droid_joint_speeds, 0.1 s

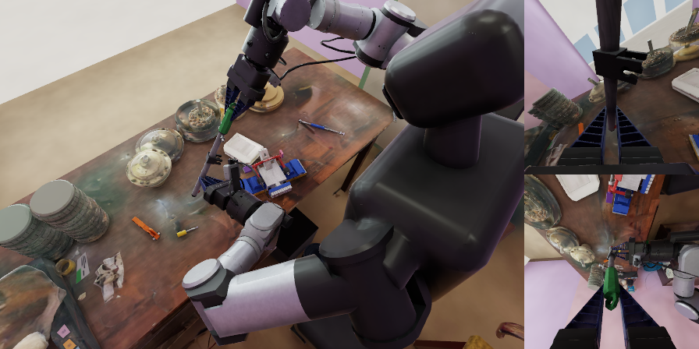R joints -99 -40 53 -73 -100 77 67, 467 68 385, 13 48 -87, -98 18 -5, 27. L joints -46 52 -83 -109 -40 79 6, 494 187 171, 99 1 -15, -7 -87 -49, 18. Camera 49 386 910, 37 -39 -85, -72 -69 0

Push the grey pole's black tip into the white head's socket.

[0.00, 0.00, 0.00, 0.01, 0.00, 0.01, 0.00, 1.00, 0.01, 0.00, 0.00, 0.01, 0.02, 0.01, -0.02, 1.00]
